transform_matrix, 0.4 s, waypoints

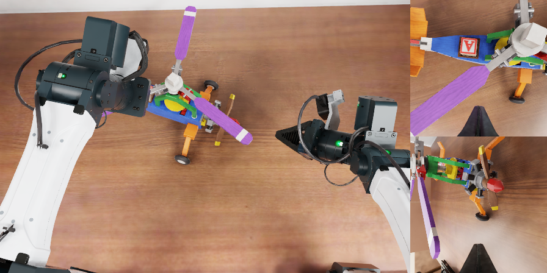R 301 -140 173, 42 76 -49, 0 -54 -84, 0. L 363 155 249, 42 -10 -90, -25 -97 -1, 0. Camera 24 20 904, 36 0 -93, -3 -100 -1
right matrix: 0.908 -0.002 0.420 0.301 -0.354 -0.543 0.762 -0.140 0.226 -0.840 -0.493 0.173; gripper: 0.000
left matrix: 0.872 -0.249 0.422 0.363 -0.226 -0.968 -0.104 0.155 0.435 -0.005 -0.901 0.249; gripper: 0.000

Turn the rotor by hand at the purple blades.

right matrix: 0.908 -0.003 0.419 0.301 -0.354 -0.541 0.763 -0.140 0.225 -0.841 -0.493 0.173
left matrix: 0.886 -0.210 0.412 0.386 -0.192 -0.978 -0.085 0.167 0.421 -0.004 -0.907 0.232
